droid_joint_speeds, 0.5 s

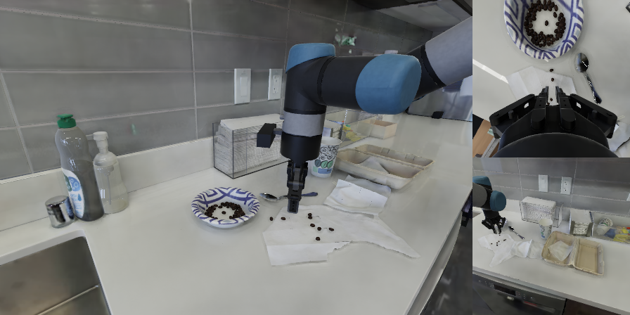R joints -181 -82 115 -123 -90 -38, 491 128 55, 0 0 -100, 60 -80 0, 17. Camera 225 489 322, 74 -57 -36, -61 -80 1

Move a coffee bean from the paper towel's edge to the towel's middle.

[0.01, 0.05, -0.01, -0.03, 0.00, 0.01, 0.79]
